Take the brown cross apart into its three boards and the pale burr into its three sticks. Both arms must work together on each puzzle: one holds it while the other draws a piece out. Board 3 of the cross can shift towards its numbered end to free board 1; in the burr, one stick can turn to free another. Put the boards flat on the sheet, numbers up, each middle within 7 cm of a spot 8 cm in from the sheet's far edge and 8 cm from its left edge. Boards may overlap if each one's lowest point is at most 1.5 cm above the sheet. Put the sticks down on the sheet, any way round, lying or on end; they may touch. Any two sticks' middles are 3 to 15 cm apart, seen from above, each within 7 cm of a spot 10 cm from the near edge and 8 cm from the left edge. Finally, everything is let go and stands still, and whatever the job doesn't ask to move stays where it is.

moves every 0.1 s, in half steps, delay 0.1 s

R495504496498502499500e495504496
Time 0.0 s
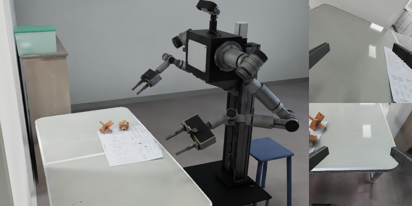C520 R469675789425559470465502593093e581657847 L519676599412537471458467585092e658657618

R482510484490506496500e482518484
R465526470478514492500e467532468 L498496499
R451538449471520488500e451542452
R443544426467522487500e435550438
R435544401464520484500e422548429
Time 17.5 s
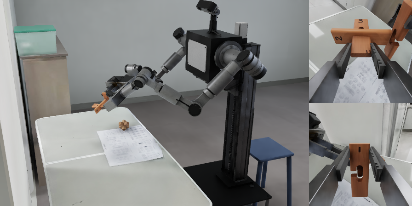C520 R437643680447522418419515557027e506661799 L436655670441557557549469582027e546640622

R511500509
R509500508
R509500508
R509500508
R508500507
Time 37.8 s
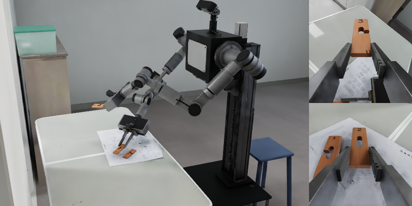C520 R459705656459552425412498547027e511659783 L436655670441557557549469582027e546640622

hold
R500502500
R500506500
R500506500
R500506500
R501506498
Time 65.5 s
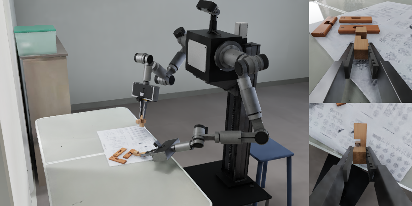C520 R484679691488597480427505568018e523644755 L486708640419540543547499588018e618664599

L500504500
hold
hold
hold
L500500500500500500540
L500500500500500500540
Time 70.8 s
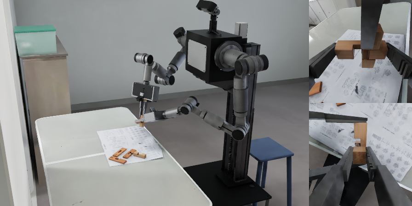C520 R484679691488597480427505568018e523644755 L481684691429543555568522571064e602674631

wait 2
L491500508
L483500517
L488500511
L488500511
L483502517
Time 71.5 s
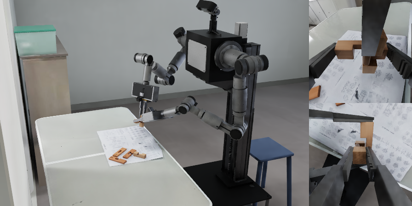C520 R484680692488597480427505568018e522644755 L479685693428543555568522571064e600674632

L487500512
L493510502
L495518496
L497518495
L498518496
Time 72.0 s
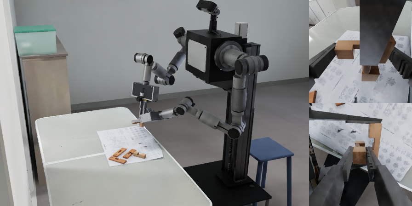C520 R484680692488597480427505568018e522644755 L476687695429543556568521570064e598673634

L497516497
L497516497
L498514499
L498512499
L497510497
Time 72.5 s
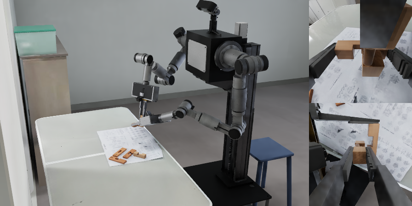C520 R484680692488597480427505568018e522644755 L476691694429543555568522570064e598673633

L498510496
L500510497
L498508499
L498506499
L498506499
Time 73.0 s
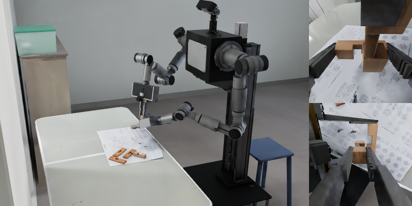C520 R484680692488597480427505568018e522644755 L475694694429543556568521570064e598673632

L498506499
L498506499
L498508499
L498508499
L500506497
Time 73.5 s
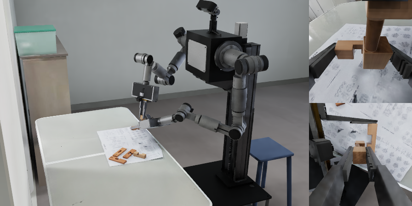C520 R484680692488597480427505568018e522644755 L475695693429543556568521570064e598673631

L500506500
L498508499
L498508499
L498504499
hold
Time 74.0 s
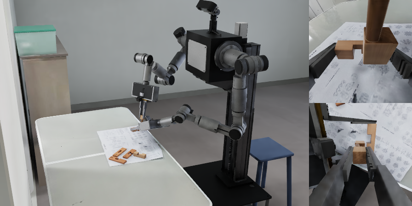C520 R484680692488597480427505568018e522644755 L475697693429543556568521570064e599673630

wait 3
L507500474507496498490e515502489
L520492419518486495490e544500464
L533484380525480493490e564498445
L529482403520486496490e554494454
L514492459507494498490e524496479
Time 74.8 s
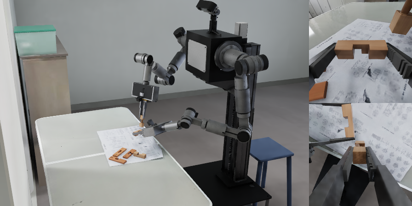C520 R484680692488597480427505568018e522644755 L479695675425539553561510579064e606673624

L505498494
hold
hold
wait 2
L514516475503496497490e520500499
L550550419506486490490e567498508
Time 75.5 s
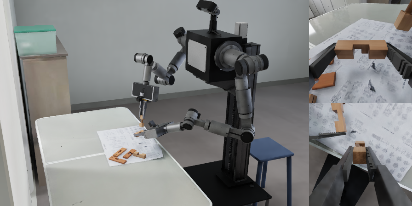C520 R484680692488597480427505568018e522644755 L480695672424538553559508580064e611672621

L583570381506478484490e600494519
L579558404505482486490e585492516
L538526459502492494490e539494507
L508506494
hold
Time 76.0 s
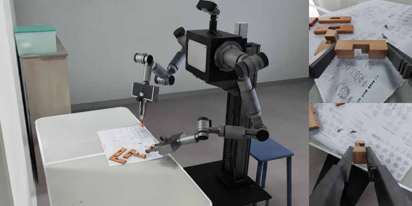C520 R484680692488597480427505568018e522644755 L494706652421543544549501587064e626671623

hold
hold
L500502500
L500506500
L500506500
L500508500
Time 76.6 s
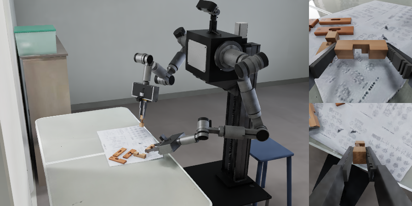C520 R484680692488597480427505568018e522644755 L494706652421543544549501587064e626671623

L500508500
L500508500
L500508500
L500506500
hold
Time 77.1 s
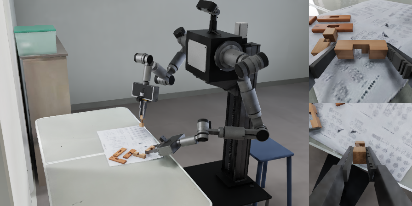C520 R484680692488597480427505568018e522644755 L494708652421543544549501587064e626671623

hold
hold
hold
L500502500500500500514
L500502500500500500512
L500500500500500500509
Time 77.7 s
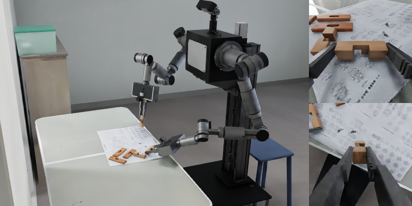C520 R484680692488597480427505568018e522644755 L494708652421543544549501587071e626671623

hold
hold
hold
L505490497
L511480494
L511474494
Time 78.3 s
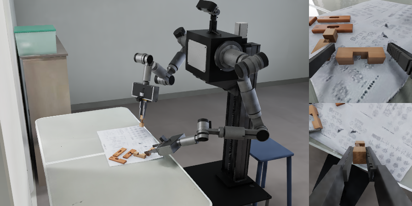C520 R484680692488597480427505568018e522644755 L494707652421542545549501587076e627671623

L511476494
L511476494
L512476495
L512476495
L511476494
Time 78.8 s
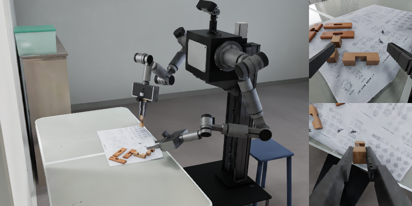C520 R484680692488597480427505568018e522644755 L497700651421542545549501587076e629670623

L511476494
L512478492
L508488497
hold
hold
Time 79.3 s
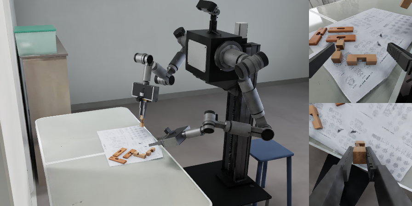C520 R484680692488597480427505568018e522645755 L499695649421542544549501587076e631670622

hold
R494500495499500504490e499502502
R482504484495500509490e493506508
R467506468490498518490e490512515
R456510453486496525490e485518524
R455512442482492530490e481522531
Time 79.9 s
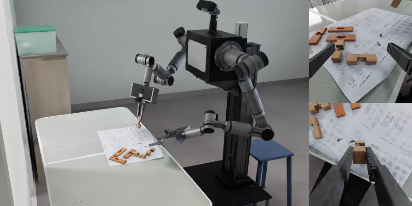C520 R479680686478594474426501567018e521646758 L499695649421542544549501587076e631670622

R459516435479488530490e480526538
R473522431478486528490e479528543
R490526430475484526490e478528547
R508532436474482520490e478528550
R525540445477482514490e481524549
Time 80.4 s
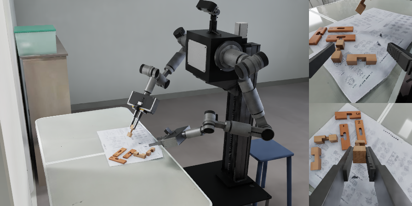C520 R473686666460576449418495557018e515653769 L499695649421542544549501587076e631670622

R534546455479482508490e482520545
R539546468483482504490e484518542
R538542480486486501490e488514535
R533534486490490499490e492510527
R521522494494494500490e495506514
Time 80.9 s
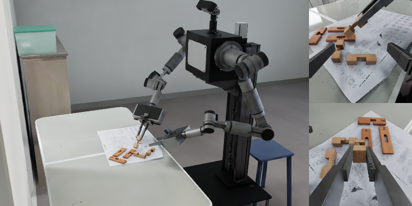C520 R482696658465566434411499546018e512658778 L499695649421542544549501587076e631670622

R507508498e498502506
hold
hold
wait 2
R500508500500500500506
R500516500
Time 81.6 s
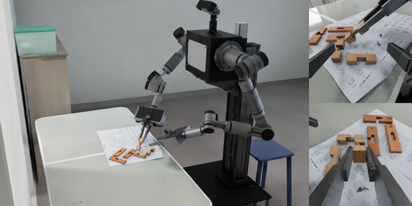C520 R484698657466565432410500544018e512659780 L499695649421542544549501587076e631670622

R500518500
R500520500
R500512500e524512500
R503508505e527516502
R506510511
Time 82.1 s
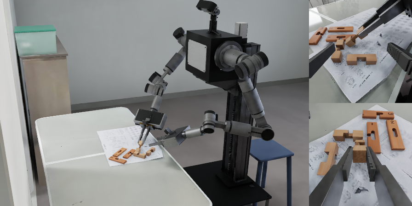C520 R483701658466565432411500545018e514660781 L499695649421542544549501587076e631670622

R505510510
R503510508
R503512508
R503512508
R503510508e519510503
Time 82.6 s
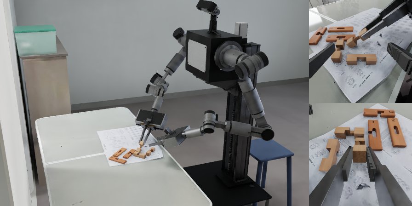C520 R485702659466564431410500544018e516662783 L499695649421542544549501587076e631670622

R502510507e519510503
R503512505
R503510505
R502508504
R502508504
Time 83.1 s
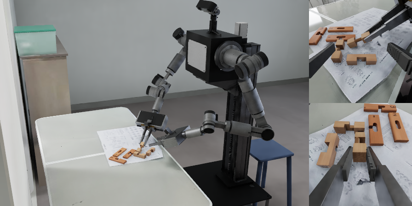C520 R485705660466564431410500544018e519664784 L499695649421542544549501587076e631670622

R502508504
R502508504
R502508504
R500508503
R500508503
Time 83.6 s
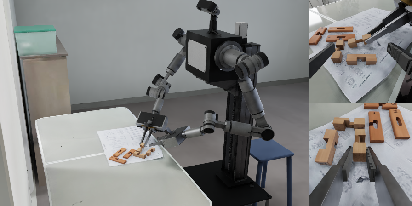C520 R486706661466564431410500544018e520664785 L499695649421542544549501587076e631670622

R502508504e513504501
R502508504e513506501
R503508503
R502504501
hold
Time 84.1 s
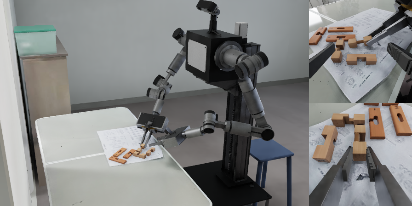C520 R486708662466564431410501545018e521665785 L499695649421542544549501587076e631670622

hold
hold
R500502500501500498518
R500502500501500498518
R500500500500500500511
hold
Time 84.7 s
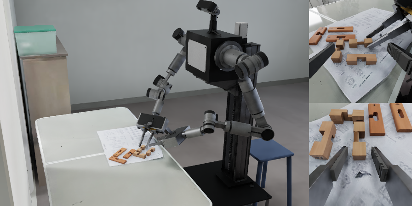C520 R486709662467566432411501545035e521665785 L499695649421542544549501587076e631670622

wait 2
R500488503
R503476505
R503482503
R502482504
R502476507
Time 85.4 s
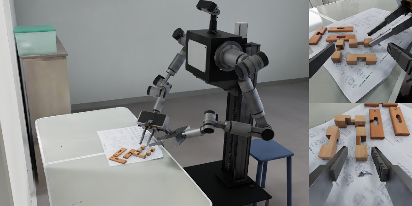C520 R487705663467565432410501544036e521665785 L499695649421542544549501587076e631670622

R500482503
R500482503
R503476505
R502482504
R502482504
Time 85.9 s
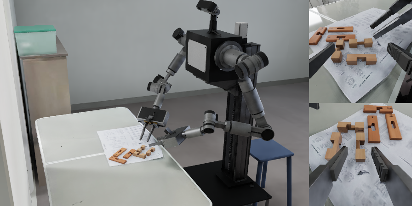C520 R487700664467565432410500544036e520665786 L499695649421542544549501587076e631670622

R503476505
R500482503
R502482504
R503476505
R503482503
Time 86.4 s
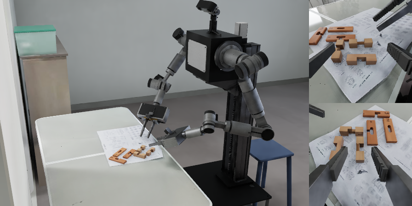C520 R488694665467566432410500544036e519664785 L499695649421542544549501587076e631670622

R500494500
hold
hold
hold
hold
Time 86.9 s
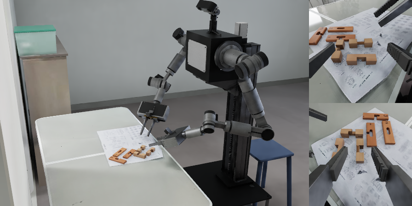C520 R488693665467565432410500544036e519664785 L499695649421542544549501587076e631670622

hold
hold
hold
hold
hold
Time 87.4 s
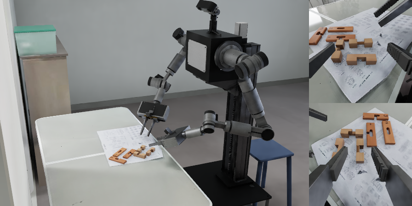C520 R488693665467565432410500544036e519664785 L499695649421542544549501587076e631670622

hold
hold
hold
hold
hold
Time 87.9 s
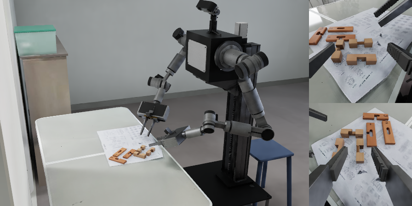C520 R488693665467565432410500544036e519664785 L499695649421542544549501587076e631670622

done
